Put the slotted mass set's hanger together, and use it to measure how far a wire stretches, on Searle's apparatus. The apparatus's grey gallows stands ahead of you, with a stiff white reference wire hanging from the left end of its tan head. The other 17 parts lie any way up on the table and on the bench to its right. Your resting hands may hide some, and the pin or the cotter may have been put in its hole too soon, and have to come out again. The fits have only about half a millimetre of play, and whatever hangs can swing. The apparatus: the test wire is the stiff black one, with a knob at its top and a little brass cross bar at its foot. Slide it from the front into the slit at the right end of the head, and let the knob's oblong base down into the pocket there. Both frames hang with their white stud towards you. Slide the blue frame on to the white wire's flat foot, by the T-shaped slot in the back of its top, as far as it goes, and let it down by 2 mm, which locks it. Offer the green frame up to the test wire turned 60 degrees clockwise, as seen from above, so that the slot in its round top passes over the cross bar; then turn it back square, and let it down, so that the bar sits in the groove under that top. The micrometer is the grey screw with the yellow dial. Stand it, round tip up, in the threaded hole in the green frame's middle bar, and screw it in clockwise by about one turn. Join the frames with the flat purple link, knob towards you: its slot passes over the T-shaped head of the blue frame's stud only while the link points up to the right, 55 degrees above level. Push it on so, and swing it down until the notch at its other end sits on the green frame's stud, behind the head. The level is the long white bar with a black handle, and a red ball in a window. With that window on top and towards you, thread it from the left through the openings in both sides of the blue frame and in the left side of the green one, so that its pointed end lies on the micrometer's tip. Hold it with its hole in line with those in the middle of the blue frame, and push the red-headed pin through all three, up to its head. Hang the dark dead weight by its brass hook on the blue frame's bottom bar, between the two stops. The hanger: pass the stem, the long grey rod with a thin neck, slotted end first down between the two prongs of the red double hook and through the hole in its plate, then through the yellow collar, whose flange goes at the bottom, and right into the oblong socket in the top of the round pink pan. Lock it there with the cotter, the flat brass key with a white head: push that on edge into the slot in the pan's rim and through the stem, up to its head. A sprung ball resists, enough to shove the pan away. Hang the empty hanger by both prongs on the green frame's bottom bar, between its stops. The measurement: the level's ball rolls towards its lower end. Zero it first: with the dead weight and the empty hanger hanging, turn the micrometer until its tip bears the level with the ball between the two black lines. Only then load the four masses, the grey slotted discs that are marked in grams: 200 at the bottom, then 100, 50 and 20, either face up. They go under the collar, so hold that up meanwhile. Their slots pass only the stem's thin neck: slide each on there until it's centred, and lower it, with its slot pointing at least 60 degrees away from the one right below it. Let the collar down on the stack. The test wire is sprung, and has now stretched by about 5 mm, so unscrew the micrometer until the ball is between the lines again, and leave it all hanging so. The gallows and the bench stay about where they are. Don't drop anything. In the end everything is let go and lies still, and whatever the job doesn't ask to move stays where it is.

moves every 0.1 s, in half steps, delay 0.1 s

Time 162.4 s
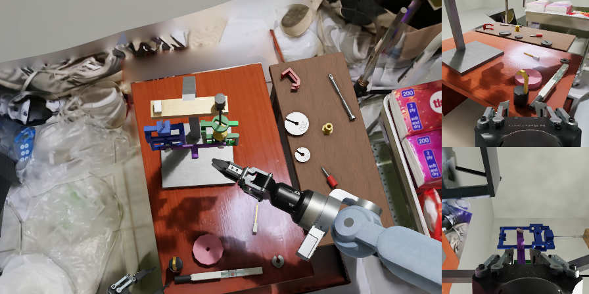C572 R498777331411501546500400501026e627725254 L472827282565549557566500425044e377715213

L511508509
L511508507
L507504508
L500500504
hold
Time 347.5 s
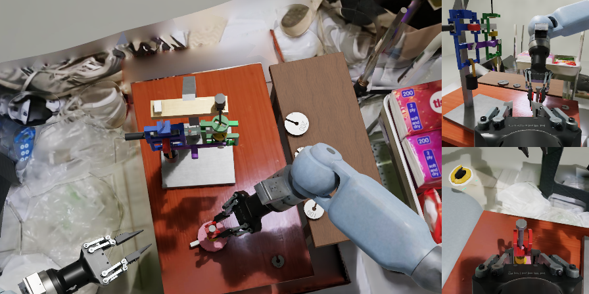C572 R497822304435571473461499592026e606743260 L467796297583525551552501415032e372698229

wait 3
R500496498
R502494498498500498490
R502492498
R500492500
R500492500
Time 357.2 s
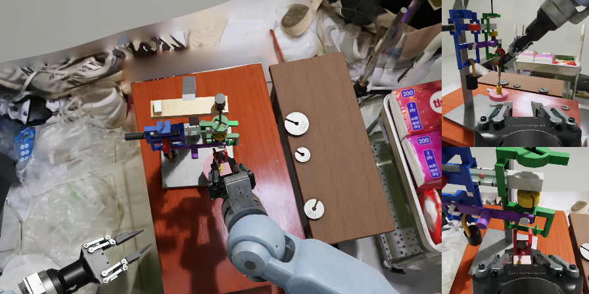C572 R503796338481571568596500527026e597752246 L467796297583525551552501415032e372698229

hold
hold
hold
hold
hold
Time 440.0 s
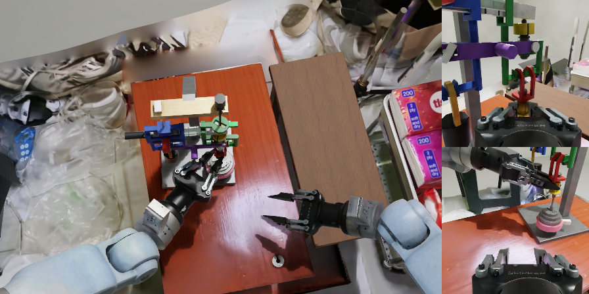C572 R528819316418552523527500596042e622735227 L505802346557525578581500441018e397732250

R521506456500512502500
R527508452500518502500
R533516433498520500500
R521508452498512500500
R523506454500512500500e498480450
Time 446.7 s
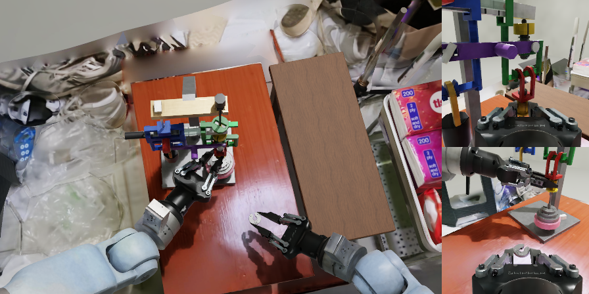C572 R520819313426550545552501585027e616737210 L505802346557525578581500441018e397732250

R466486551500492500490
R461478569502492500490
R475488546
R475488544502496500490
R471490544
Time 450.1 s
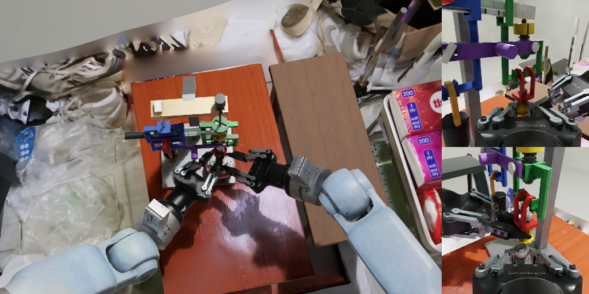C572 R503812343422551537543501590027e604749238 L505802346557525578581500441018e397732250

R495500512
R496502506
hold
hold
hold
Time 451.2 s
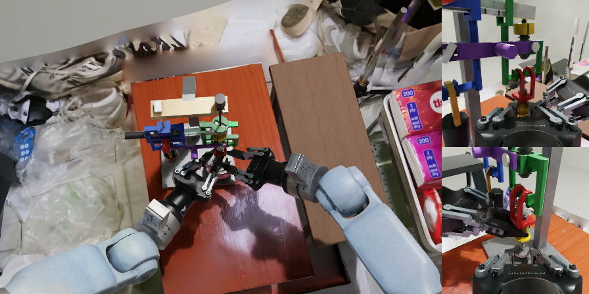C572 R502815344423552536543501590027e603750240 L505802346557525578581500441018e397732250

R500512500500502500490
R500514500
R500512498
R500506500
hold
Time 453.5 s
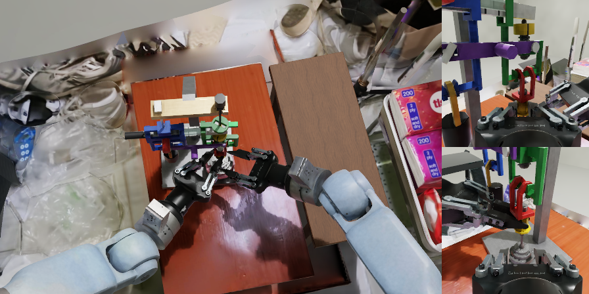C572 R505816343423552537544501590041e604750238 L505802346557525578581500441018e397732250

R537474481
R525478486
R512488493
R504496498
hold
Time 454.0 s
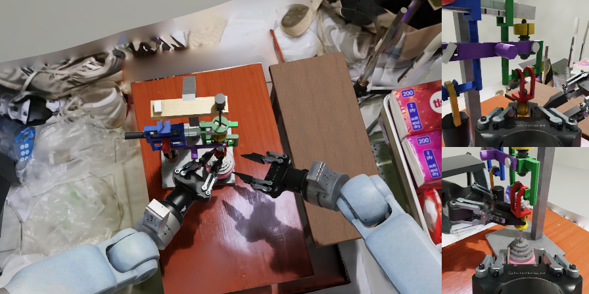C572 R511812340423552537544501590041e610746234 L505802346557525578581500441018e397732250

hold
L500506500
L500512500
L502512500
L502514498500500502490
L502514498
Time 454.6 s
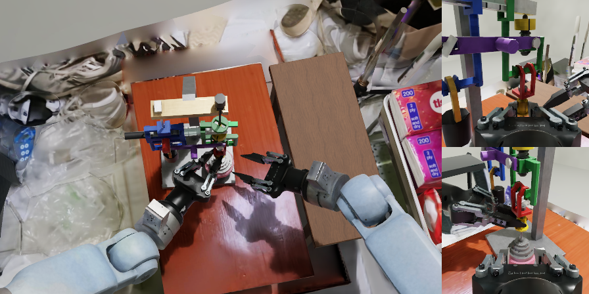C572 R511811340423552537544501590041e610746234 L504804346556525579581501442018e397732250

L502512498
L502512498
L502514498
L502512498
L502514498
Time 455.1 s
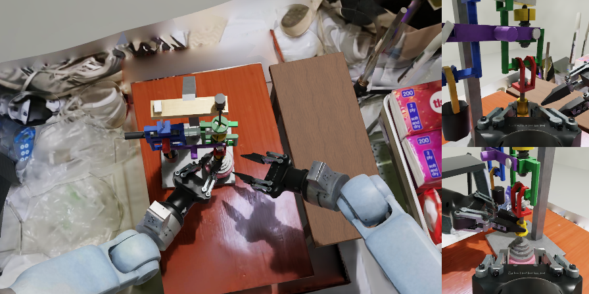C572 R511811340423552537544501590041e610746234 L504807346556526579581501442018e399734250

L502514498500500502490
L502512498
L502512498
L502516498
L502514498
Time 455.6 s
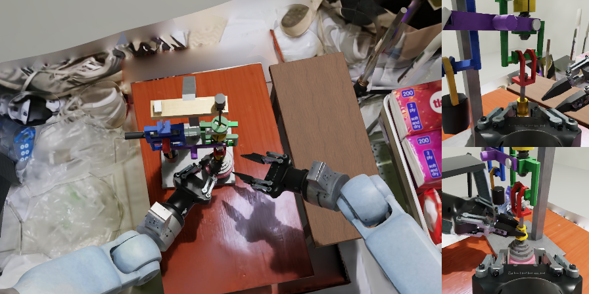C572 R511811340423552537544501590041e610746234 L504810346556526579582502442018e400735250

L502514496
L502514498500502502490
L504512498
L502506498
L504502498
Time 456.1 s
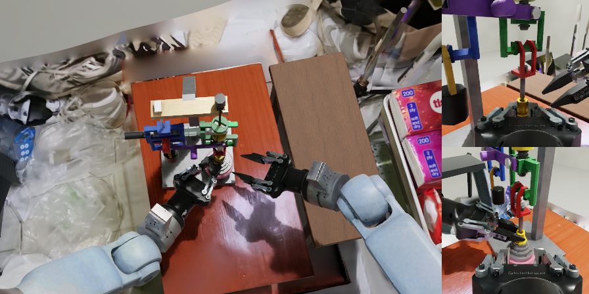C572 R511811340423552537544501590041e610746234 L504813346556527579581503442018e401736250

L504502498
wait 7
L500500500500500500515
L500500500500500500515
L500500500500500500513
hold
hold
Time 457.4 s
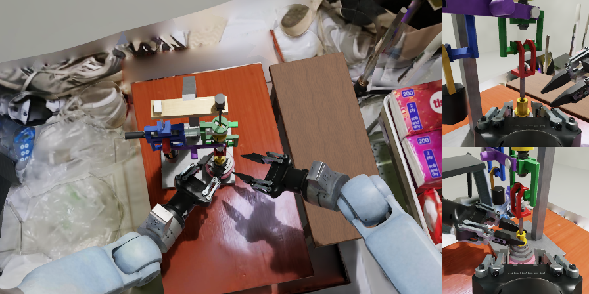C572 R511811340423552537544501590041e610746233 L505813346556527579581503441031e401736250

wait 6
R500482496502506502500 L489494485
R500464494504512504500 L478490470
R497444488507514508500 L462486453
R497430486509518509500 L460480445
R497444488507514508500 L469484454
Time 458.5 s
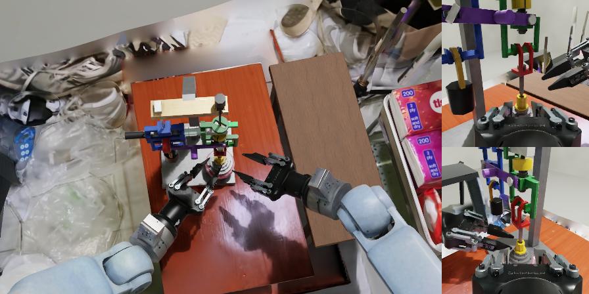C572 R512803338425548545552500586041e611745227 L500811339556526579581503441032e396733246

R495442486507514510500 L469480462
R499432490509520511500 L465474462
R495424482509520511500 L457474459
R493450488507512508500 L476484474
R495450490507512508500 L476484474
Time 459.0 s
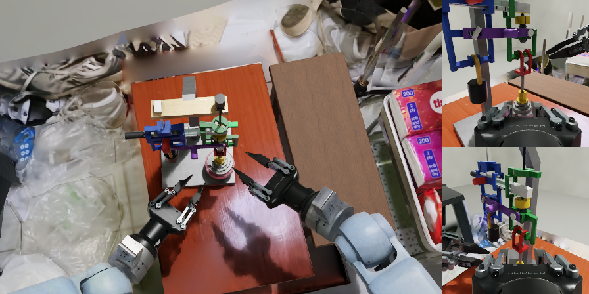C572 R512788335429539559564499577041e610743213 L491806329556527578581503441032e387726239

R501438492509518509500 L467476466
R495428486509518509500 L457478461
R495450490505512508500 L474484474
R490462499504510506500 L478486478
R491468509504512506500 L476484476
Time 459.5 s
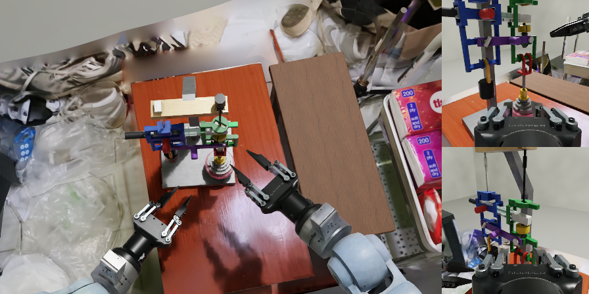C572 R511775333436531570573500568041e607742203 L485801322556526578581503441032e382720233

R484468507504510506500 L472486476
R488476505504508504500 L480486479e488484473
R492486503 L487492489e492494479
R490498505 L494498496
R489504511 L496498502
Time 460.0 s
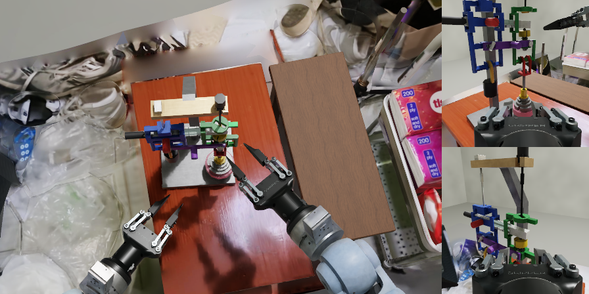C572 R509770335439527575578500563041e603744201 L481799317556527578581502441032e379716229

R489506513 L498498502
R491506513
R491506513 L496498502
R491506513 L496498502
R493506509 L496498502
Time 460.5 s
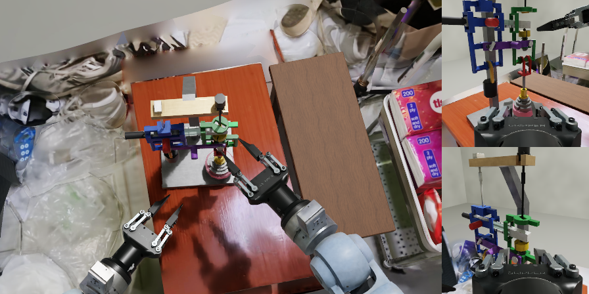C572 R507770338439527575578500563041e601746204 L481799317556527578581502441032e379716229

R496504504 L496498502
L496498502
hold
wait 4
R493504511
R485506519
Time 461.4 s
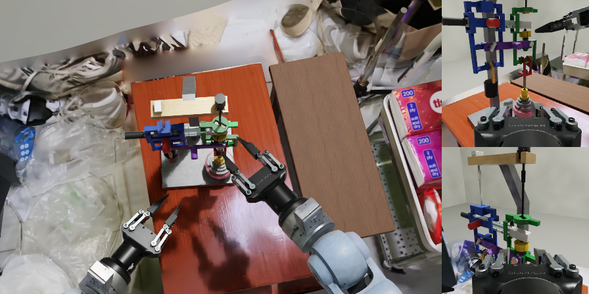C572 R506771339440527575578500563041e600747205 L480798317556527579581503441032e379716228

R486506521
R493504511
R495504508
R491506511
R491504513
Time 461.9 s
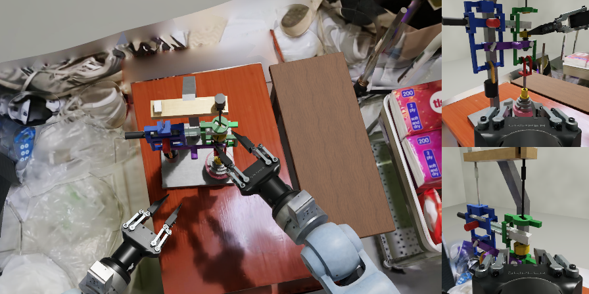C572 R503772343440527575578500563041e598750209 L480798317556527579581503441032e379716228

R491504511
R491504511
R493504511
R496502506
hold
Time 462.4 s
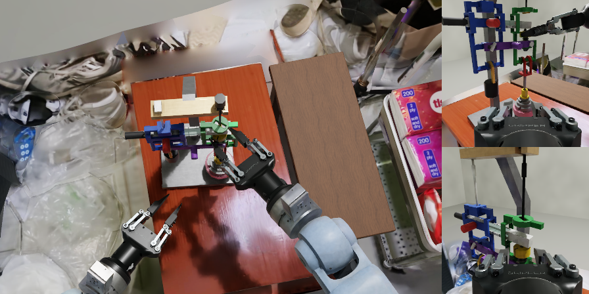C572 R501773345440527575578500563041e596752211 L480798317556527579581503441032e379716228

hold
hold
hold
R500502500498500502500
hold
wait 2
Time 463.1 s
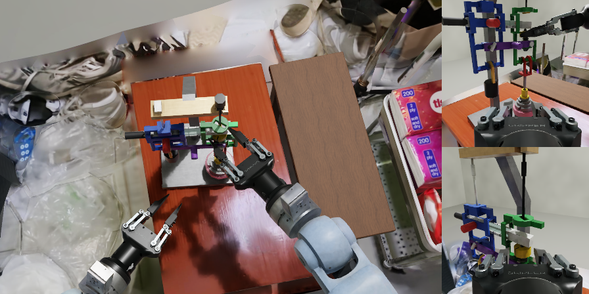C572 R501774345439527575578501563041e595752211 L480798317556527579581503441032e379716228

R502498502500500500460
R502498502500500500460
R500498500500500500471
R500498500500500500473
R500498500502500500473
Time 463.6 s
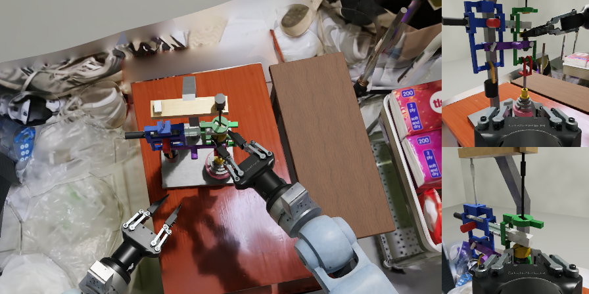C572 R501774345439527575578501563028e596752212 L480798317556527579581503441032e379716228

R500498500502500500473
R500498500500490500490
R500500498500480500490
R504498502502472500490
R504500502502466500490
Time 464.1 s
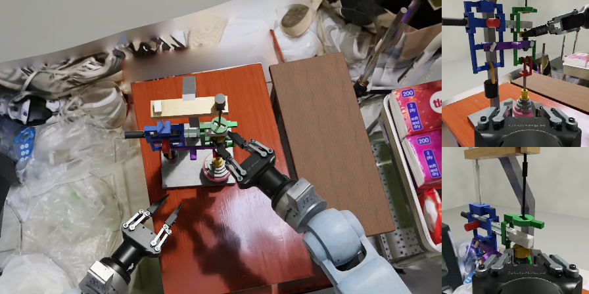C572 R500773344432527568571502570028e600750216 L480798317556527579581503441032e379716228

R506500506502462498490
R504500506502462498490
R504500506502464500490
R502502504500464500490
R502502504500462498490
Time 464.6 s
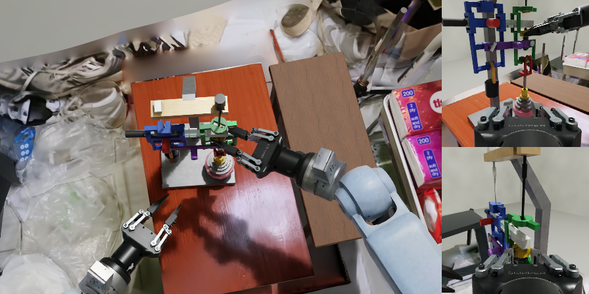C572 R500773344413526541543501590028e609746233 L480798317556527579581503441032e379716228

R502502504502462498490
R504502506502464500490
R504502506500464500490
R502502504500462498490
R500502504500462498490
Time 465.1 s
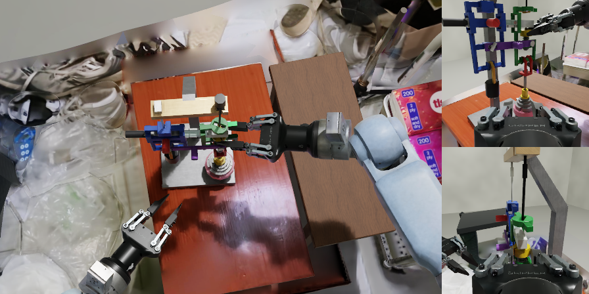C572 R500773343404526509509501600028e609743253 L480798317556527579581503441032e379716228

R500502506500466500490
R502502506500468500490
R502502506500482500490
R501502508e501488518
R500502500500500500514e508492503
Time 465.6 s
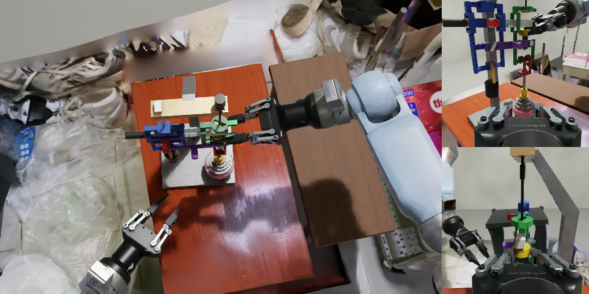C572 R500773344405526485484501599028e602740271 L480798317556527579581503441032e379716228

R502502500500500498511
R502500498500500500509
hold
hold
hold
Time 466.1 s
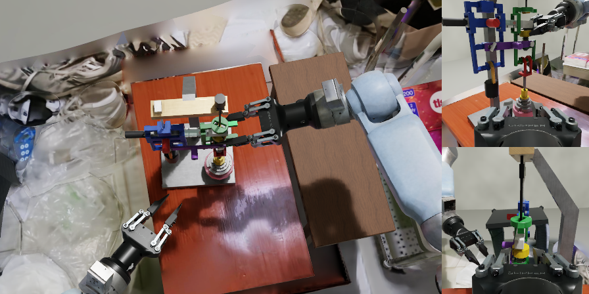C572 R500773344405526485484501599037e603740271 L480798317556527579581503441032e379716228

hold
hold
hold
hold
hold
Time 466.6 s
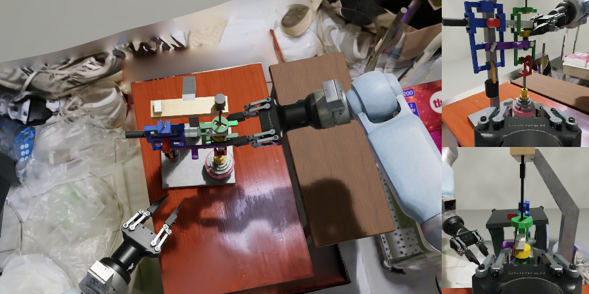C572 R500773344405526485484501599037e604740270 L480798317556527579581503441032e379716228

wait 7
R498500500500510500500
R498500500500520500500
R500502494500528500500
R498498496500532500500
R497496492498534500500
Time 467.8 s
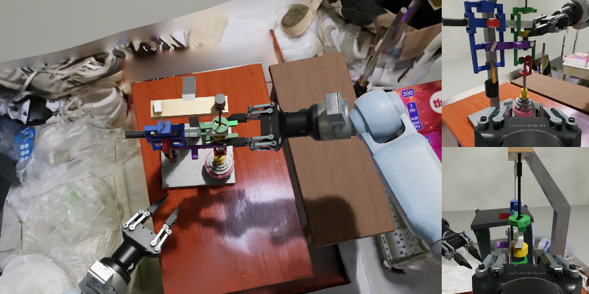C572 R500774345404527501502501600037e608741261 L480798317556527579581503441032e379716228

R495494492500536502500
R497496490500534502500
R497496490500534500500e515504427
R498494496500536500500
R495494492500534500500
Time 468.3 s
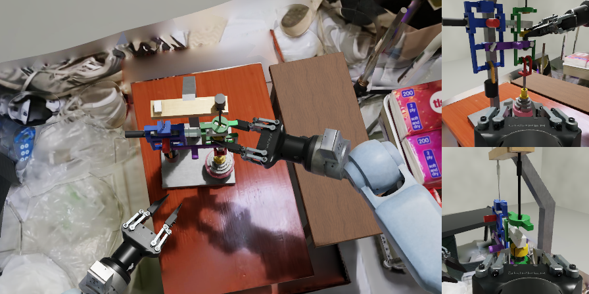C572 R501774346410527533535501594037e613743241 L480798317556527579581503441032e379716228

R495496492500534502500
R498494494500536502500
R498496494500536500500
R496494496500536502500
R496494496500536502500
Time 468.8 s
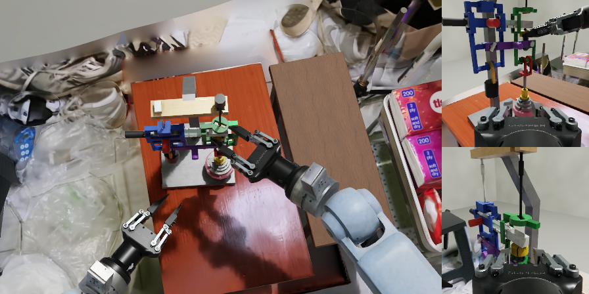C572 R501774346426526562564501577037e608747224 L480798317556527579581503441032e379716228

R496498494498534500500
R494498494498530502500
R494496496500524502500
R496500496500512500500
R496500496
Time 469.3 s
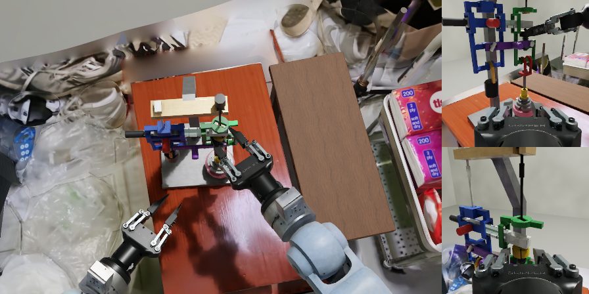C572 R501773346445526579582501557037e597751212 L480798317556527579581503441032e379716228

R500502500500500500463
R500502500500500500463
R500502500500500500473
R500502500500500500473
R500502500500500500473
R500502500500490500490
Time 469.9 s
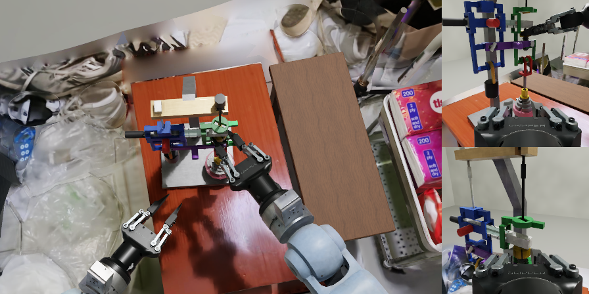C572 R501773345445526580583501556028e597751212 L480798317556527579581503441032e379716228

R498502498498482500490
R504502504500472498490
R502500504502466498490
R506502506502464498490
R504502504500464498490
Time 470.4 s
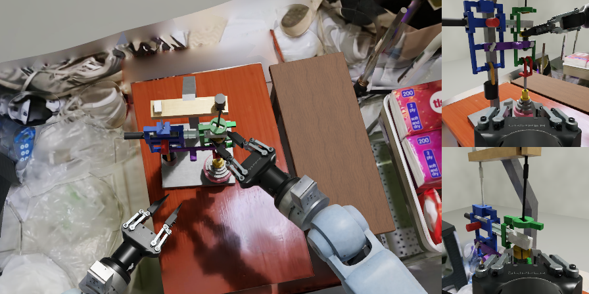C572 R500773344428526565567502574028e606748221 L480798317556527579581503441032e379716228

R504502506500464498490
R504502504500464500490
R504502506502464500490
R504504506502464498490
R502504506500464498490
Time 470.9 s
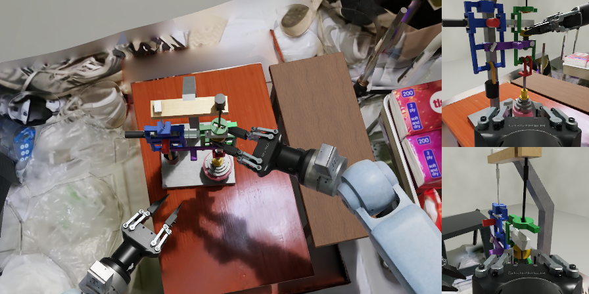C572 R500772344411525537539501592028e613743237 L480798317556527579581503441032e379716228

R502504506500464498490
R502504504500464498490
R504504504500464500490
R502504506500464500490
R502504506500464498490
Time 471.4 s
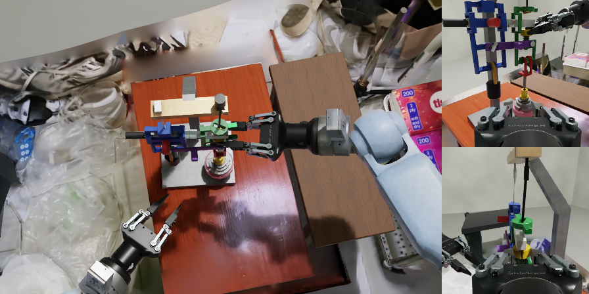C572 R500772343403526505505501600028e611741257 L480798317556527579581503441032e379716228

R503502508500470498490
R503502508500476498490
R500504506498486500490
R500504504
R500502500500500500514e504494504
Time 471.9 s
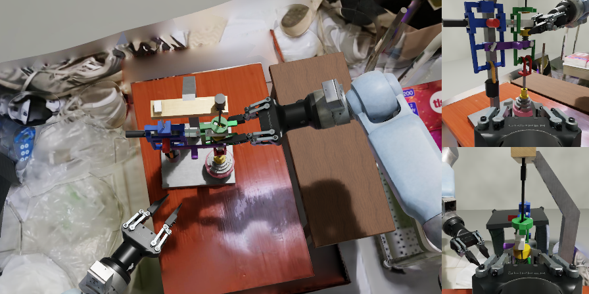C572 R500772343405526484484501599028e604739271 L480798317556527579581503441032e379716228

R500502500500500500511
R500500500500500498509
hold
hold
hold
